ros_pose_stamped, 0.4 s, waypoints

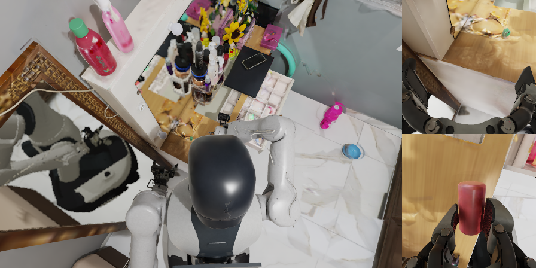R 420 -91 190, 33 -4 -94, -26 -97 -5, 34. L 253 239 224, 96 -15 -25, -15 -99 0, 121. Camera 29 34 1449, 30 0 -95, -3 -100 -1
right_pose: {position: {x: 0.4204, y: -0.0915, z: 0.1896}, orientation: {x: -0.977, y: 0.132, z: -0.171, w: 0.004}}
right_gripper: {position: 0.0342}
left_pose: {position: {x: 0.2528, y: 0.2390, z: 0.2237}, orientation: {x: 0.789, y: -0.061, z: 0.610, w: 0.048}}
left_gripper: {position: 0.1206}

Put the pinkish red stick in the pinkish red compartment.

right_pose: {position: {x: 0.4732, y: -0.1927, z: 0.1890}, orientation: {x: -0.961, y: 0.209, z: -0.180, w: 0.019}}
right_gripper: {position: 0.0000}
